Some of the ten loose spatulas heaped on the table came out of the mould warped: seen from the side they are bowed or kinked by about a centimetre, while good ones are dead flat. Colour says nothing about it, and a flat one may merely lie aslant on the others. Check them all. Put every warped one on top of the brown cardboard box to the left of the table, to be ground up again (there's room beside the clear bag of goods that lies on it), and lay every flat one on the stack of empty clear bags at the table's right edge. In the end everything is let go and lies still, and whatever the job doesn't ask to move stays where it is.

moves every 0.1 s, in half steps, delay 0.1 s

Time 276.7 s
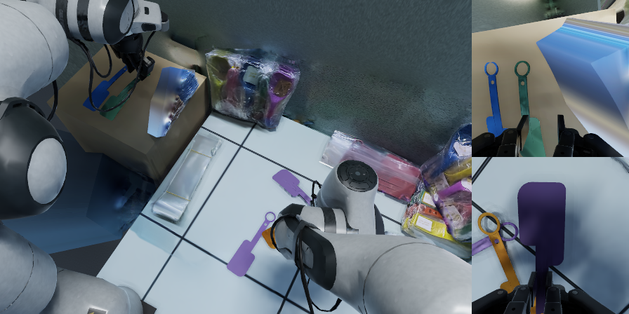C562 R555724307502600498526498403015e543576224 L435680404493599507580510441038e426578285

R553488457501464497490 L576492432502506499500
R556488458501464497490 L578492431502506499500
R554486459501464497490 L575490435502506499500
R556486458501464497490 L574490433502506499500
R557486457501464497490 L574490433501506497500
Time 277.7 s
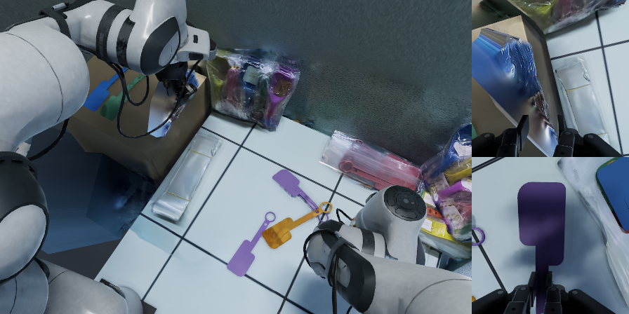C562 R573724295502600498565497424015e545575217 L464680383494600506573509432038e428575273

R559488457501462496490 L573522433499506496500
R556488458501462496490 L569526437501504496500
R557486457501462496490 L573534440500504494500
R556486458500462494490 L573536440500504494500
R556486458500464494490 L571536440500504494500
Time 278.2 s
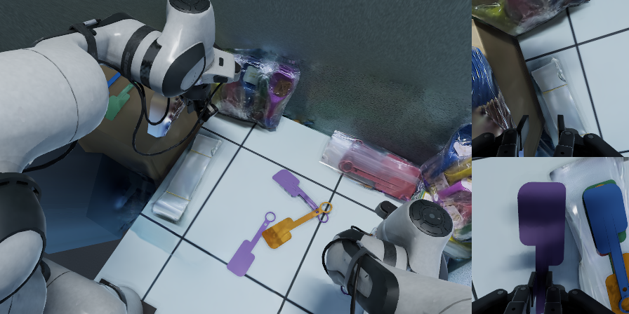C562 R582724289503600499579497439015e546575214 L475686374493600505569509428038e429575271

R556488458501464496490 L573538442499504492500
R555488456501462496490 L575540441497502492500
R553488457501462496490 L576542443497502492500
R557490456501472496490 L578544444497502492500
R558492453501482497490 L581548445497504492500
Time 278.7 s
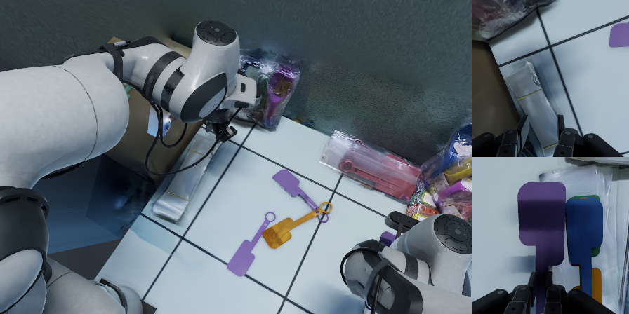C562 R592724283505600499590496457015e547575212 L487693364494600505565508424038e431575271

R561494454501490497490 L578550449496504493500
R555502456501492497490 L580552448496502493500
R549510463501494497490 L580552450496502493500
R542518467 L580550450496502493500
R532528475 L580552448496502493500
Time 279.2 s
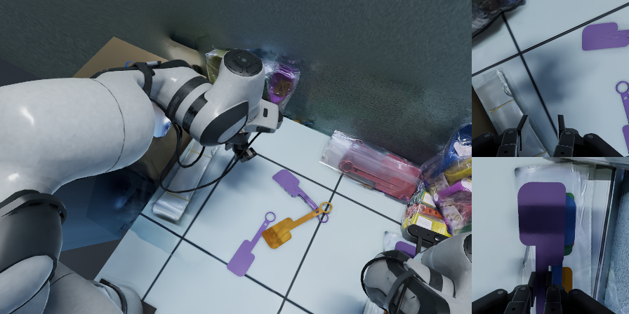C562 R601724276505600501592496460015e549575211 L499702355495600505560506420038e435576273

R525536479 L581552447496502493500
R520542485 L578550449496502493500
R515540489 L578550449496502493500
R514536491 L580550448494502496500
R513530494 L576548451494502496500
